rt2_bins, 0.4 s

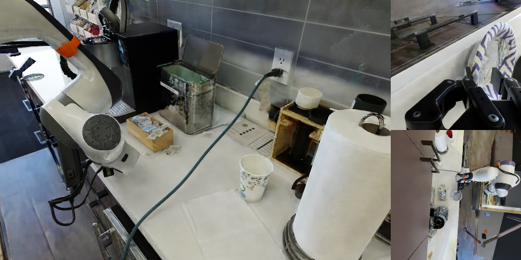R 415 86 42, 14 70 -70, 17 68 71, 33. Camera 255 -579 553, 52 66 -55, 79 -61 1

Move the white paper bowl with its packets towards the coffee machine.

0 128 130 126 128 128 128 159
